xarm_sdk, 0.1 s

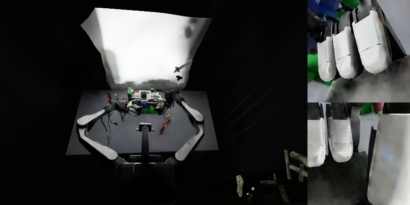R 503 -52 137, 70 54 -46, 57 -4 82, 22, tips 39 99 68, 43 50 73, 26 76 4, 40 74 -8, 53 73 -26. L 513 62 154, 93 -22 -31, -38 -53 -76, 0, tips 37 -85 66, 35 -59 67, 20 -73 12, 33 -72 -2, 47 -71 -16. Camera -172 -18 1301, 51 -3 -86, -1 -100 2
right.set_servo_cartesian([502.6, -51.8, 137.2, 119.1, -19.9, 117.0])
right.set_gripper_position(194)
right.move_thumb(39.2, 98.7, 68.4)
right.move_index(42.7, 50.5, 72.8)
right.move_middle(26.1, 75.7, 4.2)
right.move_ring(39.7, 73.7, -8.3)
right.move_little(53.0, 73.2, -26.0)
left.set_servo_cartesian([512.6, 62.3, 154.2, -112.1, -35.0, -90.3])
left.set_gripper_position(0)
left.move_thumb(36.8, -85.1, 65.8)
left.move_index(35.4, -58.5, 67.4)
left.move_middle(19.9, -72.7, 11.9)
left.move_ring(33.3, -71.8, -2.0)
left.move_little(47.3, -71.2, -15.5)

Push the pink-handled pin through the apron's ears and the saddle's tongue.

right.set_servo_cartesian([480.8, -53.3, 151.6, 118.9, -20.1, 117.7])
right.set_gripper_position(252)
right.move_thumb(39.2, 98.3, 68.4)
right.move_index(42.6, 50.8, 72.7)
right.move_middle(26.0, 75.7, 4.2)
left.set_servo_cartesian([500.8, 79.6, 171.5, -111.8, -34.5, -90.6])
